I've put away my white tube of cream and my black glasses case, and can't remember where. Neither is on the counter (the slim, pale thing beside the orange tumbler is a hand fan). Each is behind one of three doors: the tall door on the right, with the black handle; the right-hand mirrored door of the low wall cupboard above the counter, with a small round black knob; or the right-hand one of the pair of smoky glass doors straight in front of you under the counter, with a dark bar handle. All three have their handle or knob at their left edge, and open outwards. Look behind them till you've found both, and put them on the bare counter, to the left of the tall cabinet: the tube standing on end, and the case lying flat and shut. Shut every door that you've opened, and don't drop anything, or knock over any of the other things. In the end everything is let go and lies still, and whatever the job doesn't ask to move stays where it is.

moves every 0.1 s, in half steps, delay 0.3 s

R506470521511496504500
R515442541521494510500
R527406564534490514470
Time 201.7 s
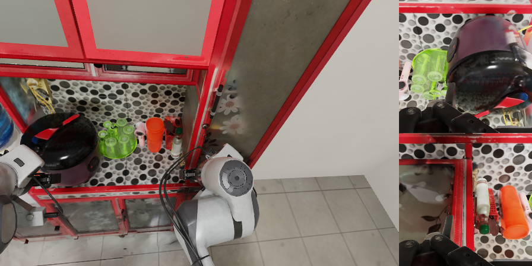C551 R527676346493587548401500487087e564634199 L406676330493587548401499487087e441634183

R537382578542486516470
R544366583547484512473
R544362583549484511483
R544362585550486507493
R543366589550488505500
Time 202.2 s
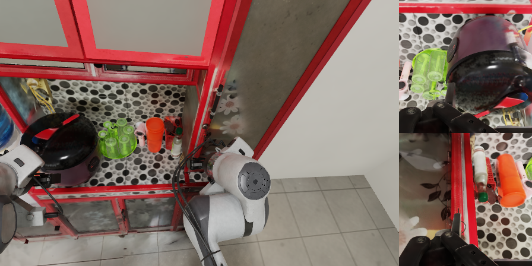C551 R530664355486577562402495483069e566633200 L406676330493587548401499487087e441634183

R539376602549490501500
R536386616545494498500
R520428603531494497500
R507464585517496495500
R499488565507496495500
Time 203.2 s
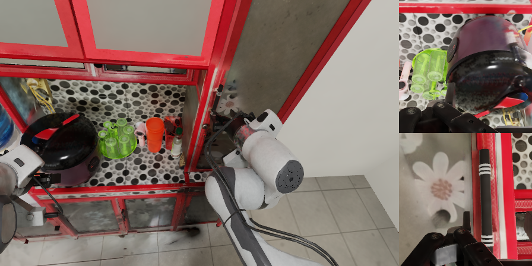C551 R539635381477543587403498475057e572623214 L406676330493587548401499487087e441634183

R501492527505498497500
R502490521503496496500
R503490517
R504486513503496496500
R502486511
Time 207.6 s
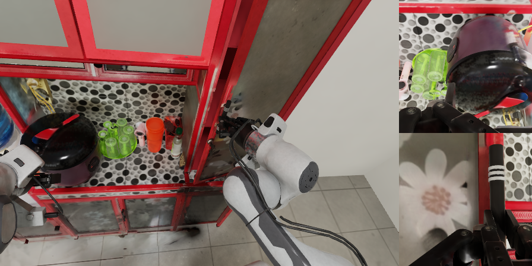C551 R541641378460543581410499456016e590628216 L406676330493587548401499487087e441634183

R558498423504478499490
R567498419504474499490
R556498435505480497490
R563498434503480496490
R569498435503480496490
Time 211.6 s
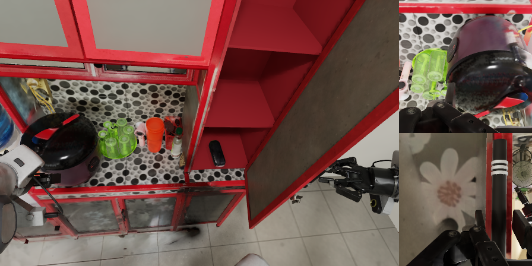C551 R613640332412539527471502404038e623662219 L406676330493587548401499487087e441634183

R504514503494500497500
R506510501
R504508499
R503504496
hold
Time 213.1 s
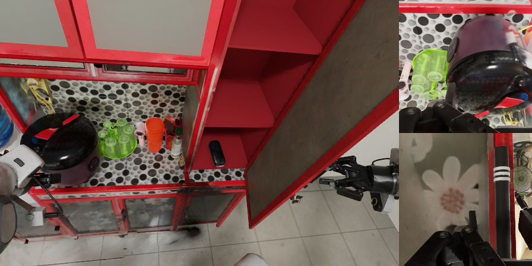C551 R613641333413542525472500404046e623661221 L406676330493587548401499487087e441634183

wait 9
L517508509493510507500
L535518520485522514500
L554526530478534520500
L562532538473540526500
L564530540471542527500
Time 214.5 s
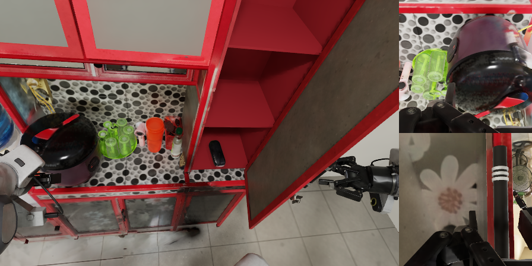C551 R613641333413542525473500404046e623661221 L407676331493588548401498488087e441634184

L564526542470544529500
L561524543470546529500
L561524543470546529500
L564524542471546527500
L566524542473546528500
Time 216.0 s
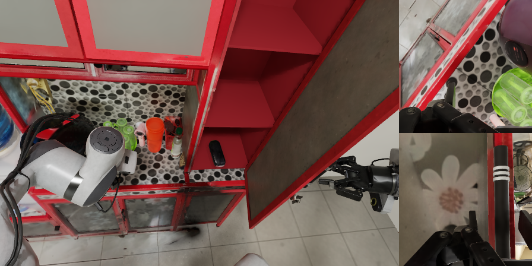C551 R613641333413542525472500404046e623661221 L447695349475594523436466569087e434611218

L585530546479550527500
L585532546479550525500
L563522536484536520500
L563522536484536520500
L564522538484538520500
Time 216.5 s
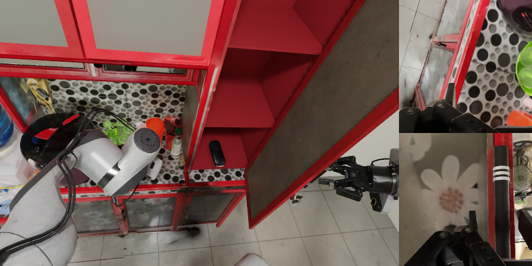C551 R613641333413542525472500404046e623661221 L461700354469592522462467587087e436608232

L555516532487532516500
L563520534487534518500
L569524537487538518500
L561520533489534516500
L569524535487534516500
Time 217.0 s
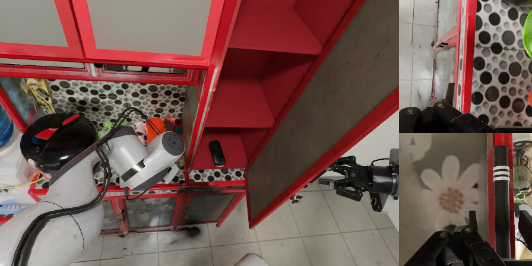C551 R613641333413542525472500404046e623661221 L473706359465591523485471594087e440607244

L575526538487536518500
L567522536489534516500
L574526540489536516500
L578528540491538517500
L572526539491536517500
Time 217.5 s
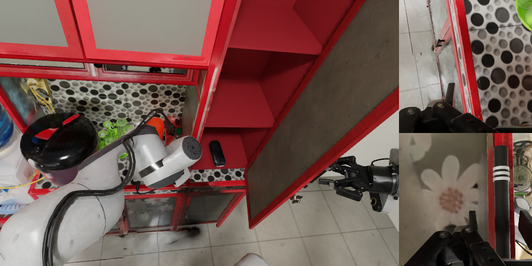C551 R613641333413542525472500404046e623661221 L487711364463589526510476597087e444609256

L578528540491536517500
L580530541493536517500
L580528543493536517500
L582532543493536517500
L586532544495536517500
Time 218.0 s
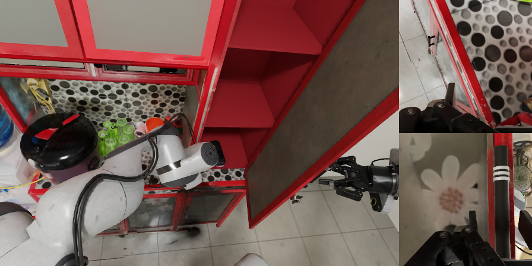C551 R613641333413542525472500404046e623661221 L499717368463588530529480593087e448612266

L588532544495536515500
L590534544497536516500
L590534544497536516500
L591536547497536516500
L568526539498526514500
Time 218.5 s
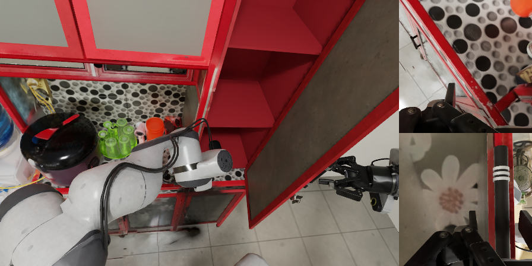C551 R613641333413542525472500404046e623661221 L515724374465586537552485584087e454618277

L570526539500526514500
L574526542501528514500
L583528545503530515500
L566524538503524515500
L570528539503524515500
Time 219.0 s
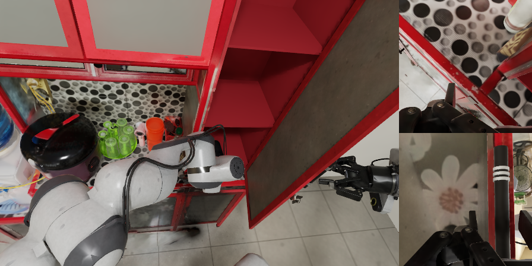C551 R613641333413542525472500404046e623661221 L528730378467584542566488574087e460624285

L573528544505526515500
L583530547507530516500
L566524542506524513500
L570528543508524514500
L573530546509526516500
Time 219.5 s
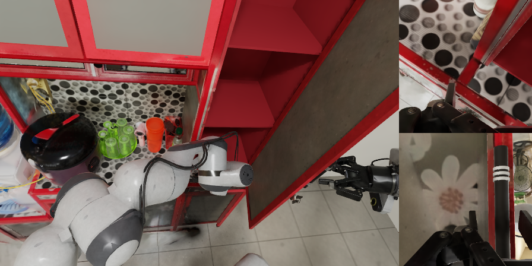C551 R613641333413542525472500404046e623661221 L541735383470582549577491563087e467632291

L585532550511530516500
L572526541508524514500
L575530544510524514500
L579532549512526514500
L586534554516530515500
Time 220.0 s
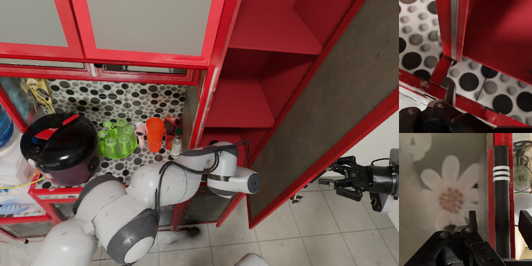C551 R613641333413542525472500404046e623661221 L553741387473578557586493550087e474641295

L571528543512524512500
L575530544514526513500
L575528544514526513500
L577526546516526511500
L572524541514524511500
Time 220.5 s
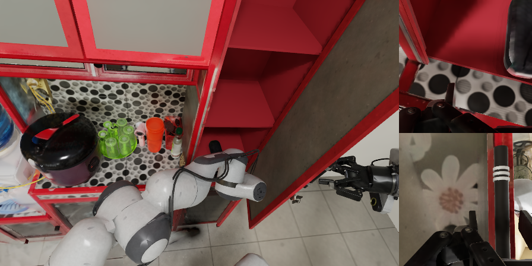C551 R613641333413542525472500404046e623661221 L564748392477573565593497537087e482651297

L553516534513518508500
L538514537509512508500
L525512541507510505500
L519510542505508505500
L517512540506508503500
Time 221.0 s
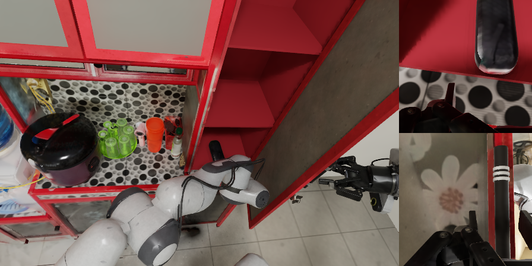C551 R613641333413542525472500404046e623661221 L574754396481567572597499526087e488662297

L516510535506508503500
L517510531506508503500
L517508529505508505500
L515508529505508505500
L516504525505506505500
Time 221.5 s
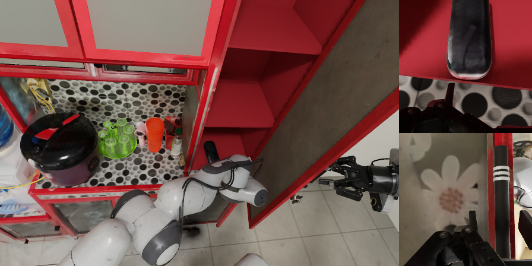C551 R613641333413542525472500404046e623661221 L575756400482566573597500525087e490667298

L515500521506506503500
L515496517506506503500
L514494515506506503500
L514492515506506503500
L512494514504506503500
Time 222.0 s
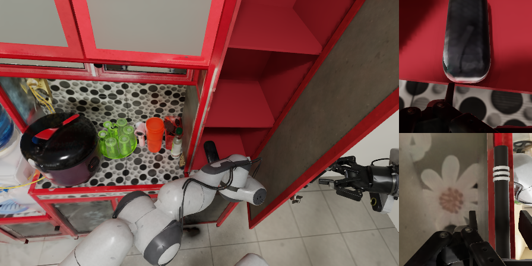C551 R613641333413542525472500404046e623661221 L575758402482566573597500524087e490670299

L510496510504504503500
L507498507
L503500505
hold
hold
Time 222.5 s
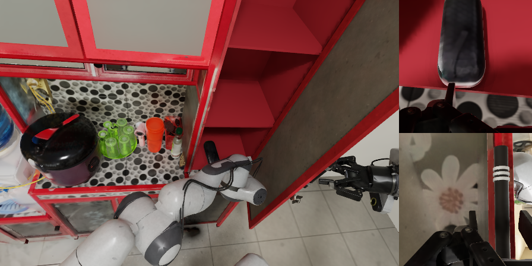C551 R613641333413542525472500404046e623661221 L577758403483565574598500522087e491671298

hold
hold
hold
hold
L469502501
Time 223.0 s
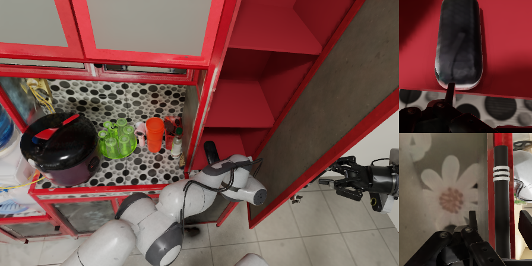C551 R613641333413542525472500404046e623661221 L577758404483564575598501521087e491672298

L438506503500496500500
L422518515
L415524521
L432532530
L449538536
L467542539
L479546539
L490536531
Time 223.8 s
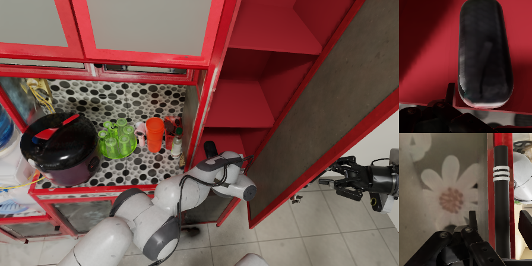C551 R613641333413542525472500404046e623661221 L567762410482564575598503522087e488671301

L497530528
L499524528
L502516523
L501510516
L502508511
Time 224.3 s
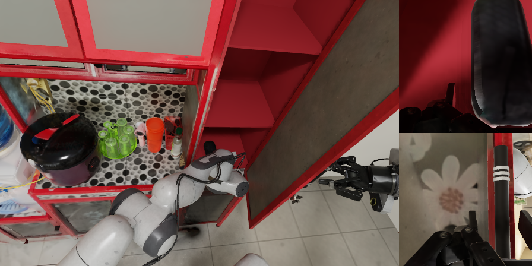C551 R613641333413542525472500404046e623661221 L563769416481564575597502523087e487676304

L501504506
L501504504498500498460
L502502502498500498460
L500504502498500500460
L500504502498500500460
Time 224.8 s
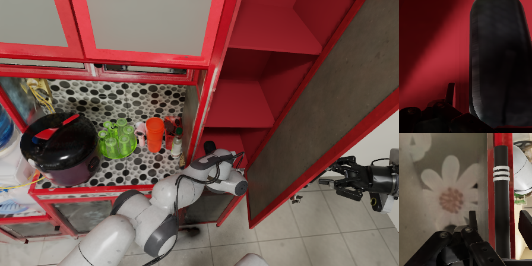C551 R613641333413542525472500404046e623661221 L563770418481563575597501523086e487680304

L498504500498498500460
L498504498498498500460
L498504498498498500460
L499504496
L499504496
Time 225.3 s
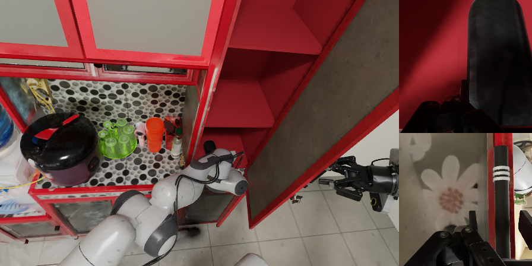C551 R613641333413542525472500404046e623661221 L563770418482563575597501523065e487680304

L499504496
L499504496
L499492492
L500478486
L499466482
L500454478
L495456481
L489458484
L486466487
L484472489
